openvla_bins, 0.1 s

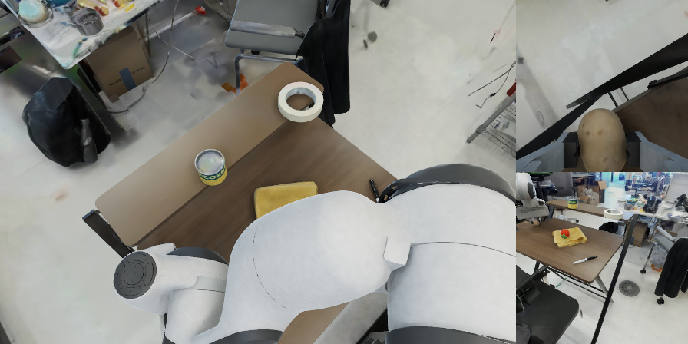R -179 282 744, 2 46 89, -24 -86 45, 36. Camera 812, -1 -46 -89

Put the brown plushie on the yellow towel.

128 127 125 128 128 128 99
